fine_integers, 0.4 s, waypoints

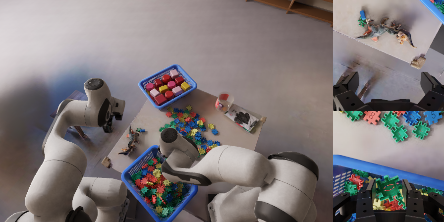R 216 8 154, 4 -3 -100, -48 -88 1, 37. L 333 306 309, 2 2 -100, -100 4 -2, 85. Camera -119 24 1217, 51 1 -86, 4 -100 1
21642,779,15358,30269,-7767,634,3664,33328,30593,30904,-21598,22476,-1,8490

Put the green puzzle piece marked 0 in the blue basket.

13330,139,11564,30378,-8017,-46,0,33326,30592,30902,-21598,22477,-1,8493
